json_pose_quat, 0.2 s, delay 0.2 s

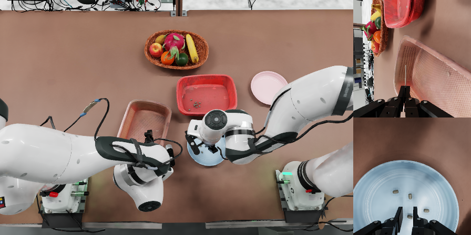R 155 -114 41, 2 -1 -100, 88 47 1, 21. L 179 139 137, 82 8 -57, -57 -6 -82, 4. Camera -89 23 1049, 35 0 -94, -1 -100 0
{"right": {"position": [0.155, -0.114, 0.041], "rotation": [0.011, 0.514, 0.857, 0.001], "gripper": 0.021}, "left": {"position": [0.179, 0.139, 0.137], "rotation": [0.343, -0.658, 0.594, -0.310], "gripper": 0.004}}

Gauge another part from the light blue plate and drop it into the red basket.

{"right": {"position": [0.153, -0.102, 0.035], "rotation": [0.001, 0.519, 0.854, -0.002]}, "left": {"gripper": 0.000}}
